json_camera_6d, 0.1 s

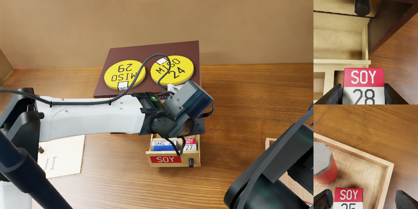R 401 113 652, 18 -5 98, 94 -27 -18, 56. L 96 49 753, 35 3 94, 92 -19 -34, 37. Camera 700, -16 -69 -71
{"right": {"position": [0.401, 0.113, 0.652], "rotation": [-0.276, -0.961, -0.001, 0.945, -0.271, -0.184], "gripper": 0.056}, "left": {"position": [0.096, 0.049, 0.753], "rotation": [-0.164, -0.982, 0.093, 0.924, -0.186, -0.335], "gripper": 0.037}}

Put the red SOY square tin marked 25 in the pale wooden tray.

{"right": {"position": [0.401, 0.113, 0.652], "rotation": [-0.276, -0.961, -0.001, 0.945, -0.271, -0.184], "gripper": 0.056}, "left": {"position": [0.086, 0.059, 0.768], "rotation": [-0.147, -0.985, 0.095, 0.944, -0.168, -0.282], "gripper": 0.000}}
